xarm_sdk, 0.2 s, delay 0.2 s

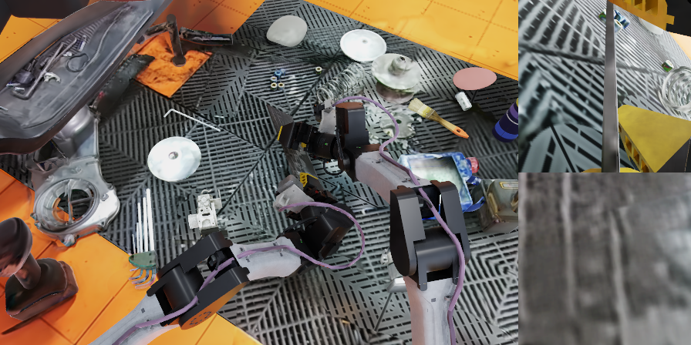R 570 -77 57, 49 70 -52, 23 -68 -70, 87. L 462 -97 57, 96 25 -11, 25 -68 69, 4. Camera -2 -22 854, 51 3 -86, 6 -100 0
right.set_servo_cartesian([570.3, -77.0, 57.1, -126.5, -29.7, -14.8])
right.set_gripper_position(785)
left.set_servo_cartesian([461.8, -96.8, 56.8, 99.1, -45.6, 97.8])
left.set_gripper_position(35)

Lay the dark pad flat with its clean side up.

right.set_servo_cartesian([571.6, -87.7, 89.4, -126.8, -27.0, -15.5])
right.set_gripper_position(850)
left.set_servo_cartesian([462.2, -95.3, 56.6, 99.5, -46.0, 97.8])
left.set_gripper_position(0)
